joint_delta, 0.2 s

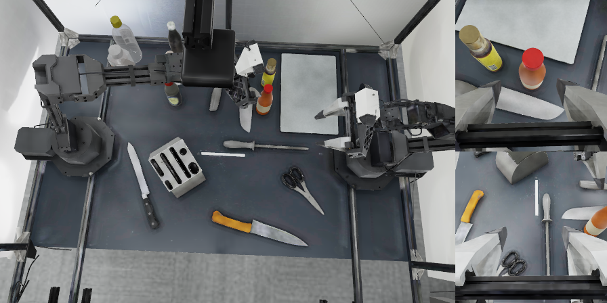R joints 0 -64 50 -2 48 2, 1 -244 298, -1 81 -58, 100 1 0, 62. L joints 16 18 -2 4 32 -3, 168 -84 189, 21 -65 -73, -95 -30 0, 61. Camera -267 -27 1037, 26 1 -96, 5 -100 0

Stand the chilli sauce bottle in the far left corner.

L499493495497501504501
